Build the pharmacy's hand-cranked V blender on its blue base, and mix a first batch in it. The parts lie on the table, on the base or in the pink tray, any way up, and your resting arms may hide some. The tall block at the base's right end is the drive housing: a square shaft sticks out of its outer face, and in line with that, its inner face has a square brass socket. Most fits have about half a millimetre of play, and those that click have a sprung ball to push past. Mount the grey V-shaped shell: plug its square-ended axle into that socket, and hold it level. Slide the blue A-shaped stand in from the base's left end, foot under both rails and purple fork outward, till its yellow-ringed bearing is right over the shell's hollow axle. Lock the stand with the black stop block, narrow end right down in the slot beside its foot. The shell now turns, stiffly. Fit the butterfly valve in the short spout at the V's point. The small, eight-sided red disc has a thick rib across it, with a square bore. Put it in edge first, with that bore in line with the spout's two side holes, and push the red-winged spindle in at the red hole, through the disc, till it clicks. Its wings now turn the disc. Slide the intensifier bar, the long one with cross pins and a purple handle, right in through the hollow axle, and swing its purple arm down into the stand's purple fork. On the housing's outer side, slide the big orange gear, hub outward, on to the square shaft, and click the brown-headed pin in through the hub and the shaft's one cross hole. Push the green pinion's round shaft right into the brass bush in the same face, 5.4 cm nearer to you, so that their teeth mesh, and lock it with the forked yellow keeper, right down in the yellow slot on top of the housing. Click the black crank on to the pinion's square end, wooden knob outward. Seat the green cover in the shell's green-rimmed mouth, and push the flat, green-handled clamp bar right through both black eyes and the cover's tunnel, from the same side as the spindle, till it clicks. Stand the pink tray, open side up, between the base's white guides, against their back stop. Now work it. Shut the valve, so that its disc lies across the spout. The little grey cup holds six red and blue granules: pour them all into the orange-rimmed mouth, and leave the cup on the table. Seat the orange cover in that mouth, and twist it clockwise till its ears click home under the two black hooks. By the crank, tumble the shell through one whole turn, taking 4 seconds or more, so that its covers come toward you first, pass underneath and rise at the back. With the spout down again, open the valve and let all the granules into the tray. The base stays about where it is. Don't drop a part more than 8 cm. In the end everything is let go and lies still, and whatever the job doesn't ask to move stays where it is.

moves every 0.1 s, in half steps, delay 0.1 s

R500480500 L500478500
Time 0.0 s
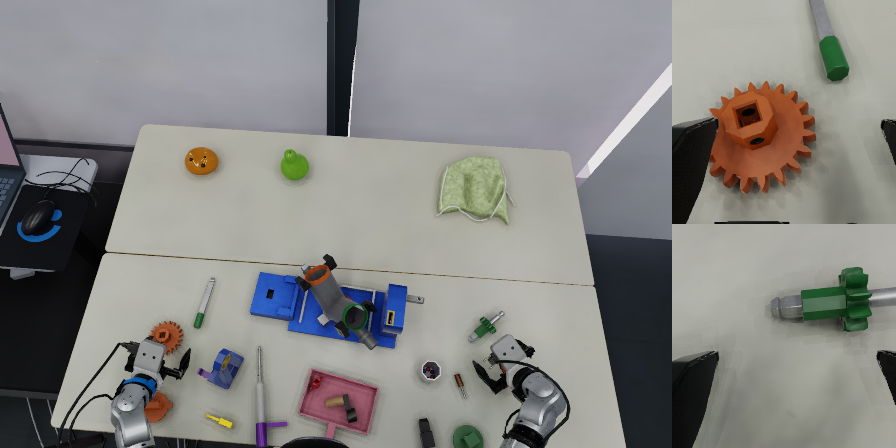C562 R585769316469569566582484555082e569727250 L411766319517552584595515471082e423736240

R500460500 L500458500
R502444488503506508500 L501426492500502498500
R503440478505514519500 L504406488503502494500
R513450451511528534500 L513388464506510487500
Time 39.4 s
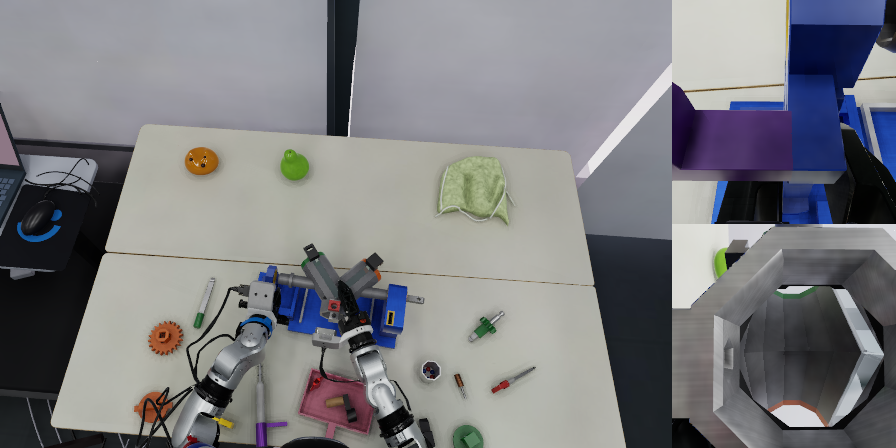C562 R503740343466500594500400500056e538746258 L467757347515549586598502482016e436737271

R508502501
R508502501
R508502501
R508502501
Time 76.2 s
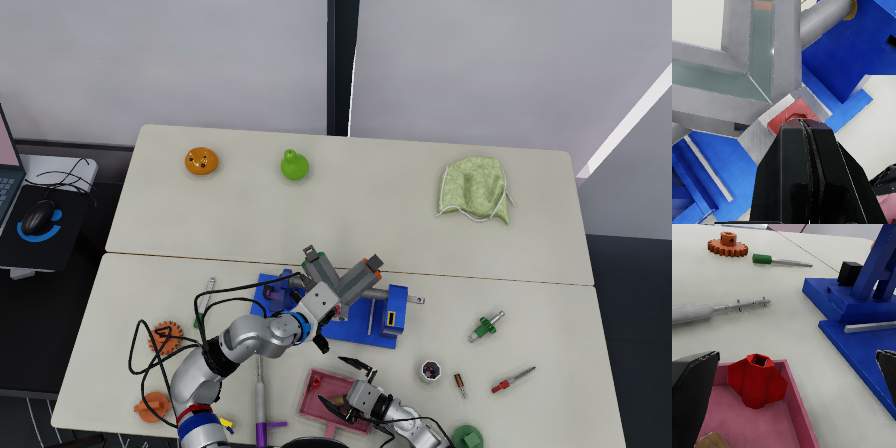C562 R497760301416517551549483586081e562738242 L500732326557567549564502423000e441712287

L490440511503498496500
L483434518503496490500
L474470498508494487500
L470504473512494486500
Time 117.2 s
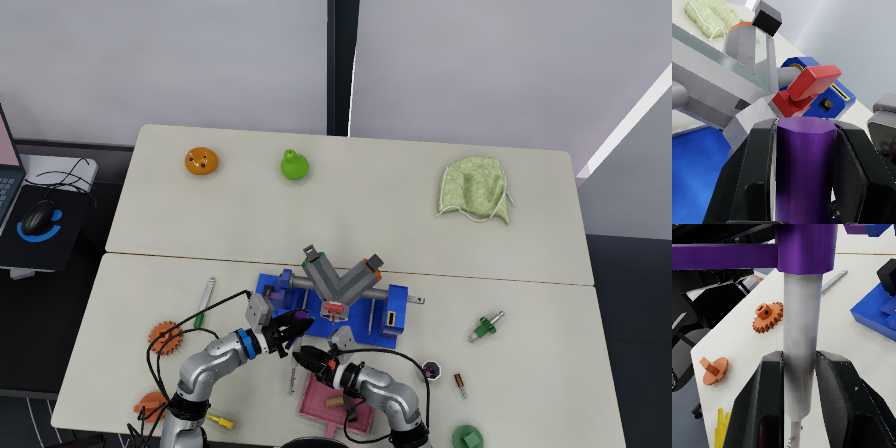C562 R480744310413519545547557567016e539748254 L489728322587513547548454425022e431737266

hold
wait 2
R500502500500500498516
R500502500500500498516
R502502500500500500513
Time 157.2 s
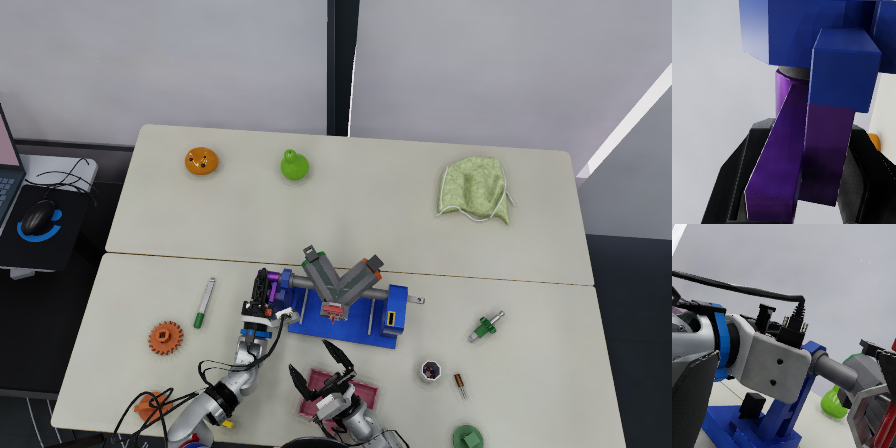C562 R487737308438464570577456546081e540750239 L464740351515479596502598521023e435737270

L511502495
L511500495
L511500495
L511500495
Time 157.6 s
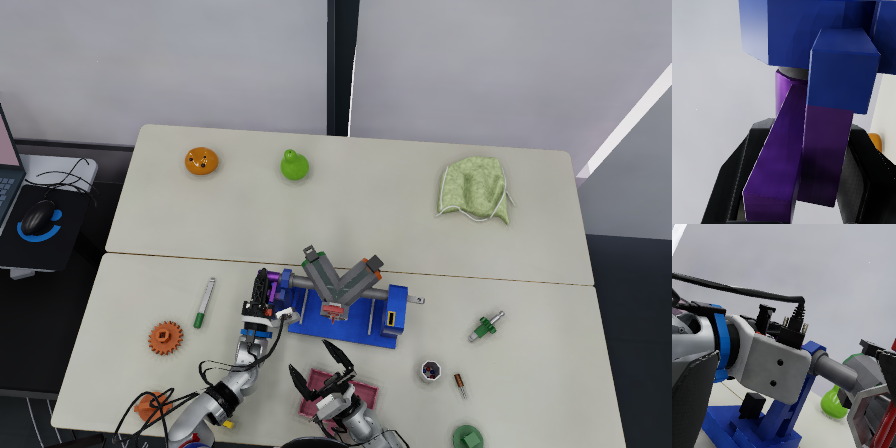C562 R487737308438464570577456546081e540750239 L464740351515478596502598522023e435738269

L511502495500504500516
L509502495500504500516
L499504478500504500513
L481506461
L459510450497496492500
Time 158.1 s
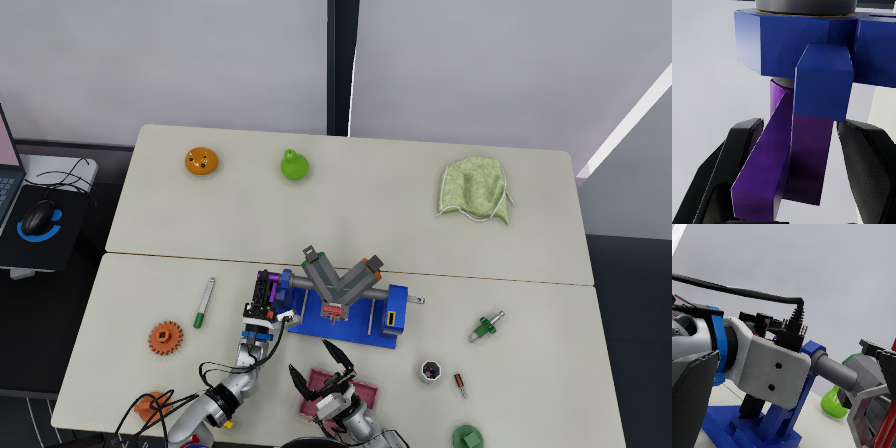C562 R487737308438464570577456546081e540750239 L464742348518479596504598521037e434738267

L445516448489490478500
L422520452476480454500
L409522459467474437500
L400526463460470426500
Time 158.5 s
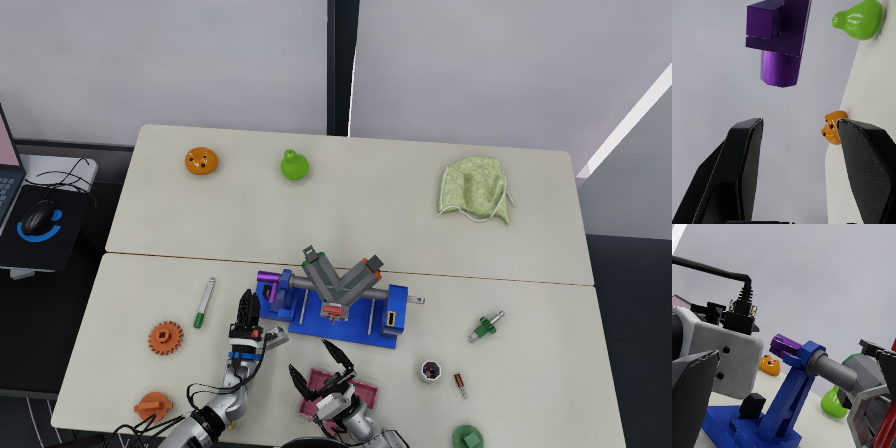C562 R487737308438464570577456546081e540750239 L453747339505490599522597508037e428738257

L398528463459470421500
L398528463461470424500
L402526464460470426500
L406526462462472426511
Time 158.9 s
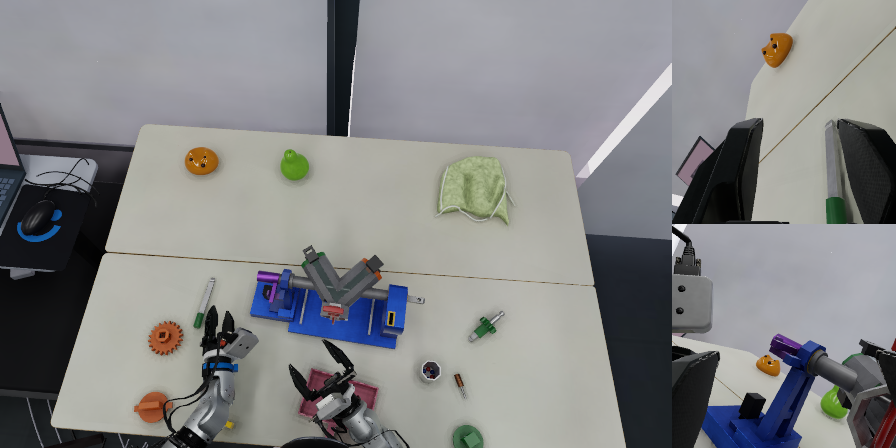C562 R487737308438464570577456546081e540750239 L435754332488519598563577493037e424737247

L404528462460470426511
L407530460460472429507
L410528463461474434500
L417530462464476440500
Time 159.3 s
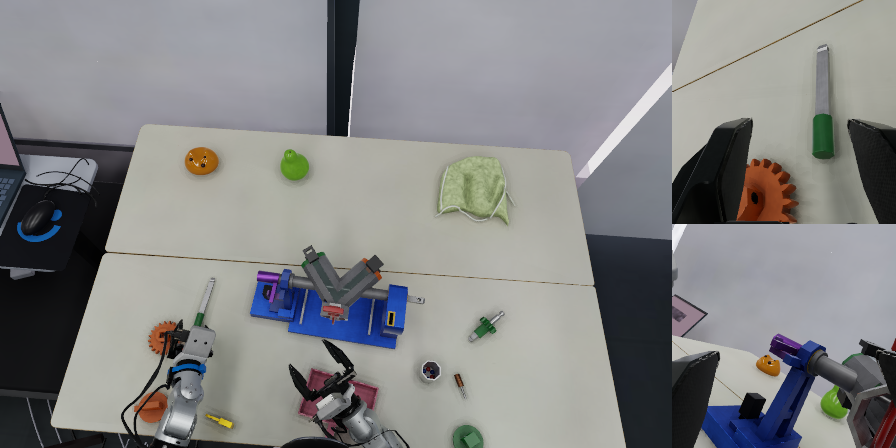C562 R487737308438464570577456546081e540750239 L421760326487547588590542491048e422734243

L424528465468476445500
L436524467470480453500
L446522470473482460500
L457516476480486469500
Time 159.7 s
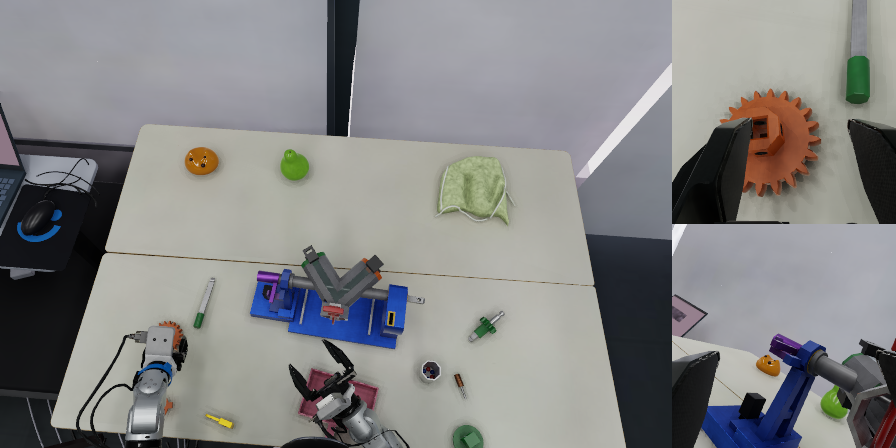C562 R487737308438464570577456546081e540750239 L410764321493564577599513498048e420731243

L464514481484488473500
L476508486490494484500
L485502490495496493500
L493500493
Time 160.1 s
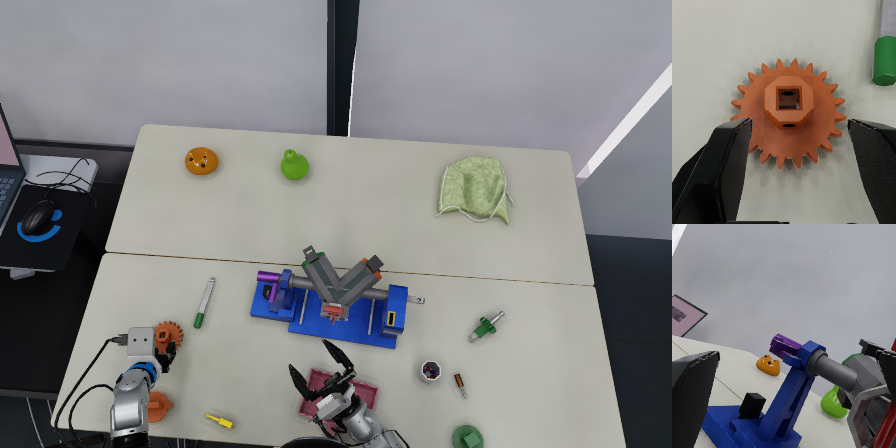C562 R487737308438464570577456546081e540750239 L406766319498569572600502502048e419730245

L495496495
L495498495
L495498495
L497500495
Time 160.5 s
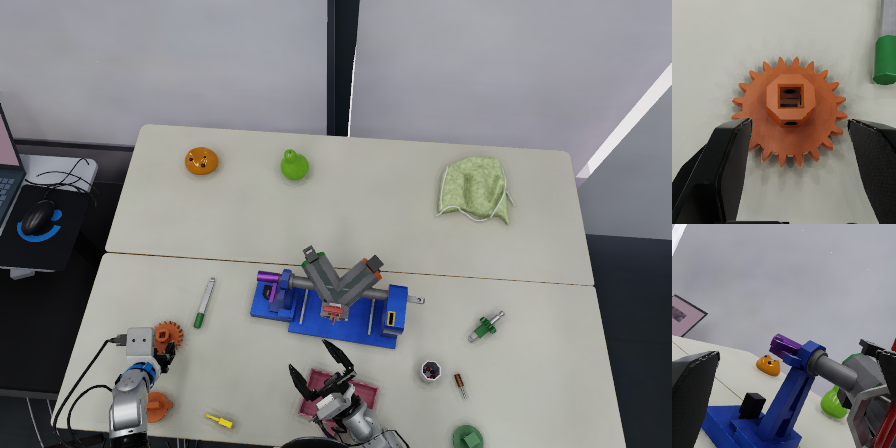C562 R487737308438464570577456546081e540750239 L406766319498569572600501502048e419729245

L496500497
hold
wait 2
L500514514
L500526530
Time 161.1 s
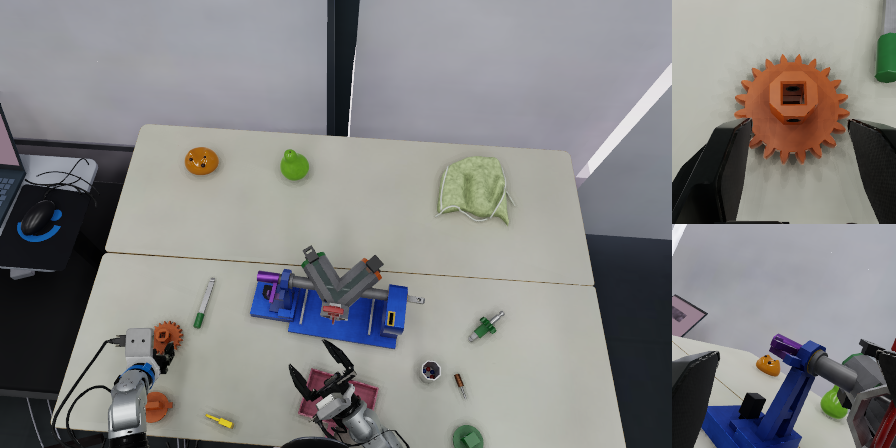C562 R487737308438464570577456546081e540750239 L405766319498569572600501502048e419729246

L497536534
L497540524
L498534516
L500526514
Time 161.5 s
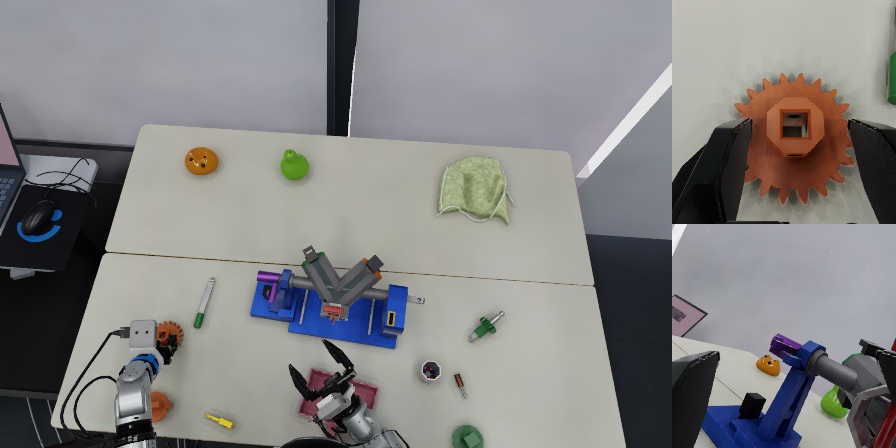C562 R487737308438464570577456546081e540750239 L405770325498569572600500503048e420731251

L501518508498502502460
L502512502498502502460
L502506500500502502465
L504504501500502502474
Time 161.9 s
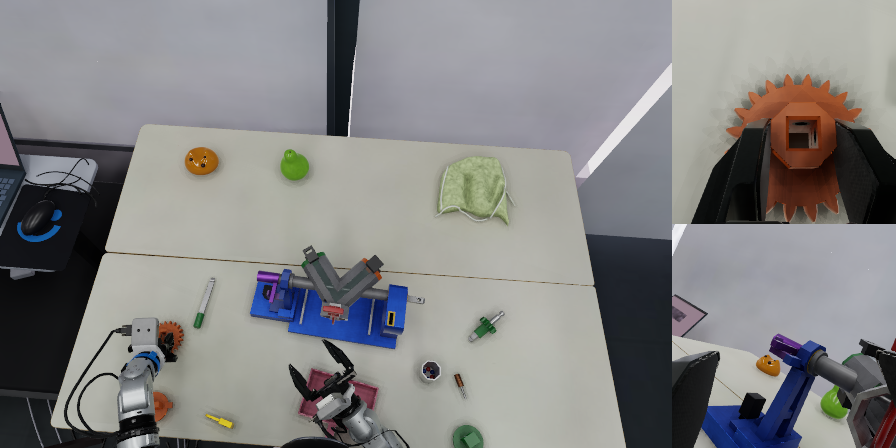C562 R487737308438464570577456546081e540750239 L405772326498569572600501503028e421731252

L504504501500502502474
L504504501500502502474
L504504501
L502504500
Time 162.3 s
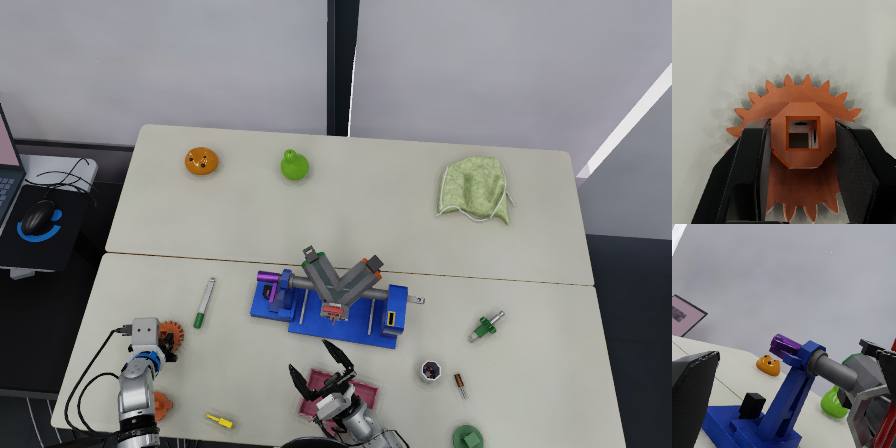C562 R487737308438464570577456546081e540750239 L405772326497569573600502502028e421731252

L502504498
L502504498
L500504498
L502504498
L500504498
L500504498
L504482501500502500490
L508458503500504500490
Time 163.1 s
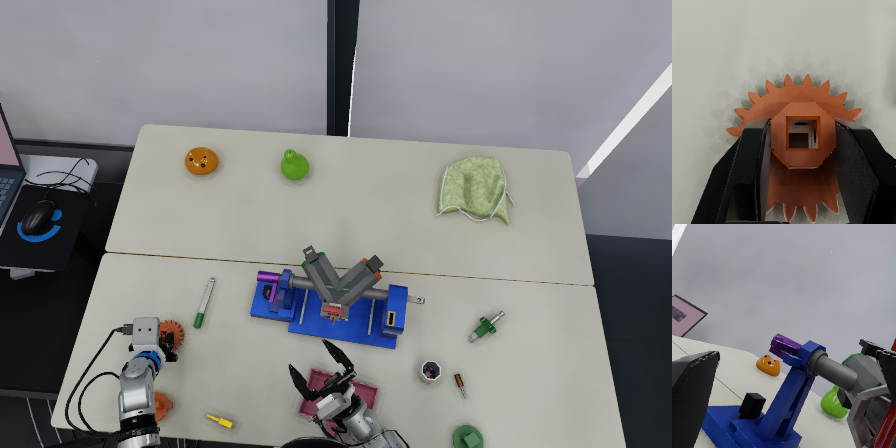C562 R487737308438464570577456546081e540750239 L405772326498569572600502501028e420730252

L531444498500522500490
L549432497504536501490
L585444486504560499490
L610456482504574499490
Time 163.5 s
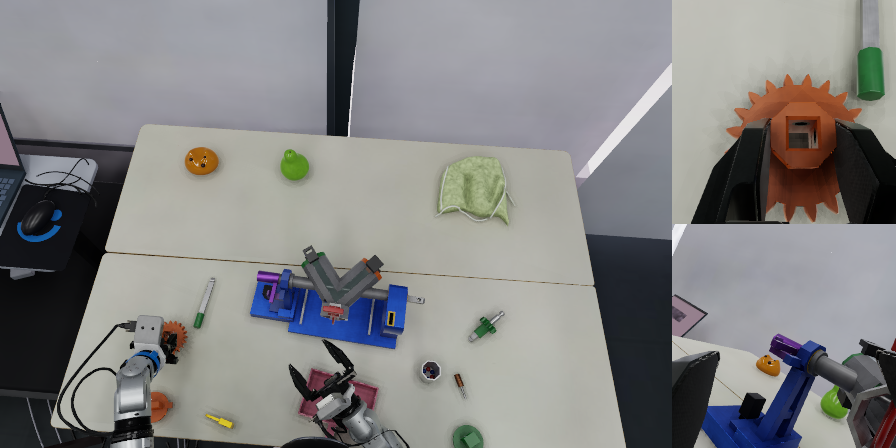C562 R487737308438464570577456546081e540750239 L413765323510572569598502483028e418727250

L626466478507588497490
L635474475506594499490
L634482469504596501490
L632490465504598503490
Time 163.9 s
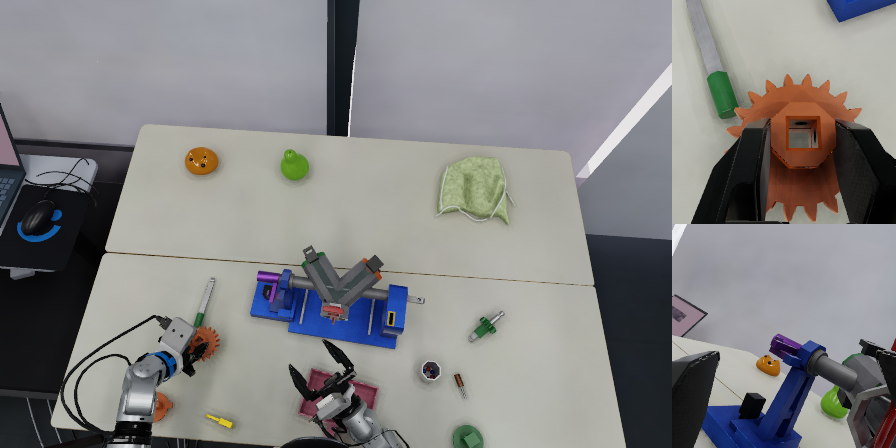C562 R487737308438464570577456546081e540750239 L438761317551570551571500429028e417724251

L626496466504594503490
L619502463502590502490
L608510465500582502490
L598516464498576502490
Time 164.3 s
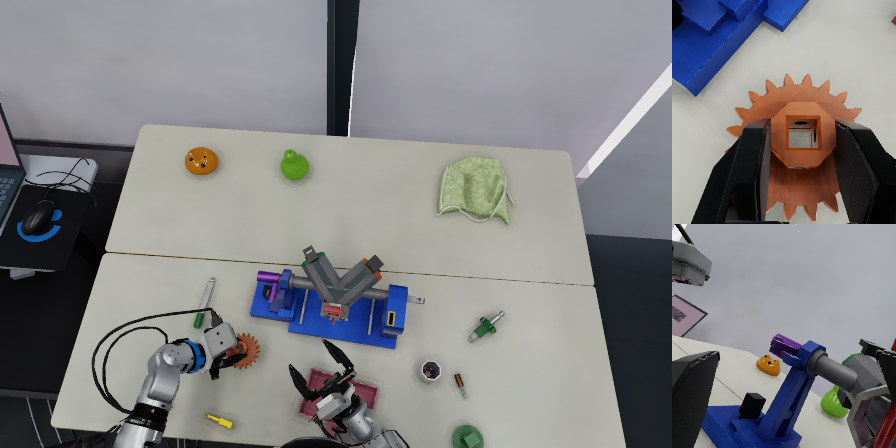C562 R487737308438464570577456546081e540750239 L458761313569569523530501405028e419724257

L581522469498564502490
L569524472500556502490
L547534483500540502490
L530540490502528500490
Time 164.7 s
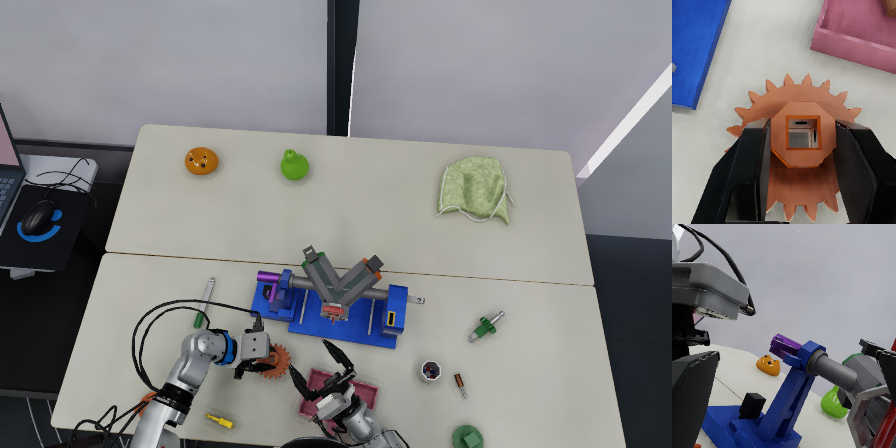C562 R487737308438464570577456546081e540750239 L471766307572569497495500400028e424729265

L512540498502514500490
L504534503504506501490
L499516506
L499504508
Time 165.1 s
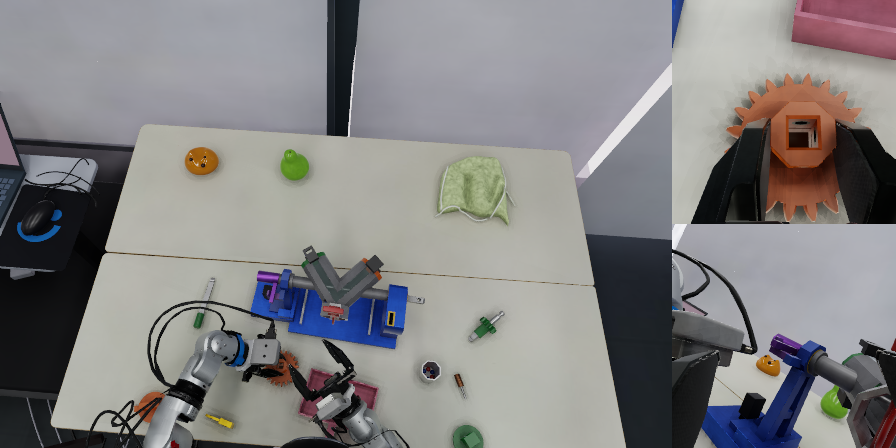C562 R487737308438464570577456546081e540750239 L473772306572569492488500401028e427731267

L497502506
L497502506
L497502506
L497502506
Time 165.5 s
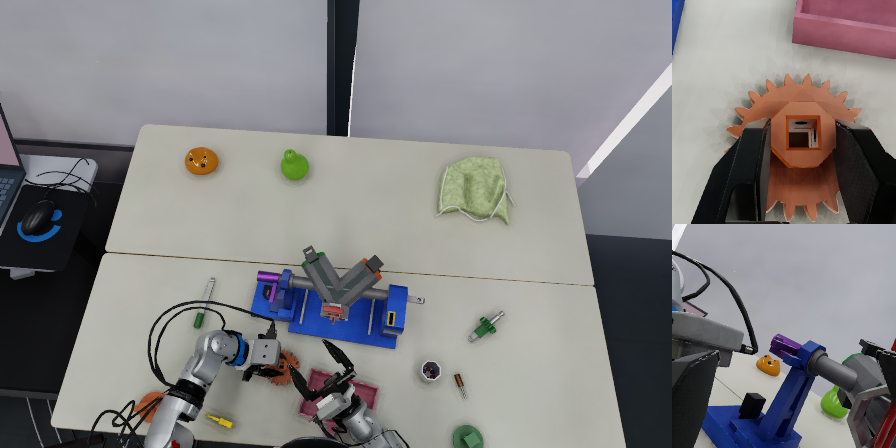C562 R487737308438464570577456546081e541750239 L473772306572569491488500401028e428732267

L497502506
L497502506
R494514501487490492500 L499502504500498500516
R488528500474482484500 L500502502500498500516
R484548502457470474467 L500500502500498500514
R477560503446462468467 L501494504
R473570502439456463479 L493476505
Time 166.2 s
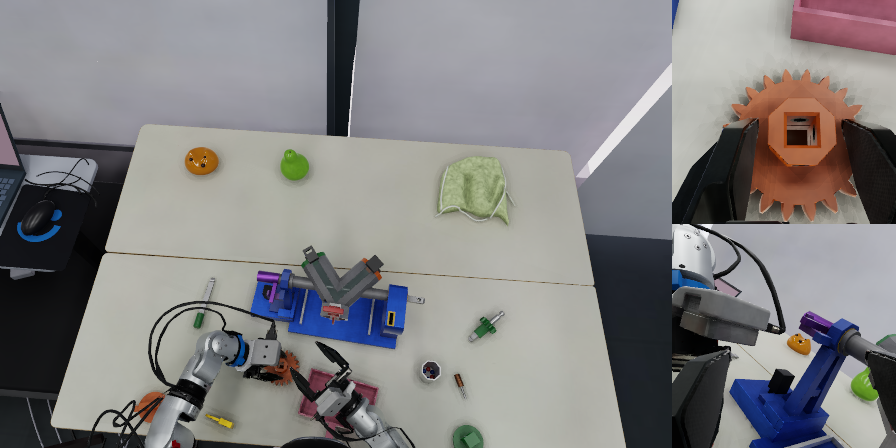C562 R484745308424488564562456565053e544748242 L473773306571570491488500401042e427731267

R474576500433454462495 L487456506
R476578499433456460500 L473428508
R478578497433458460500 L464410511505500493500
R484572498440464465500 L466384523512500486500e470440500
